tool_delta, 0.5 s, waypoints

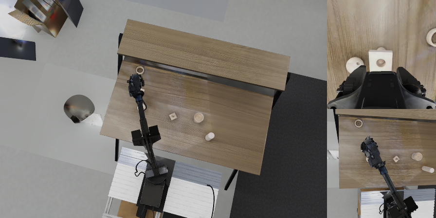R -122 1268 378, 1 100 -1, 27 0 96, 48. Camera 1368, -1 98 22, 100 1 0

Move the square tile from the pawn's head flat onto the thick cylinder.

R505501507499503500500
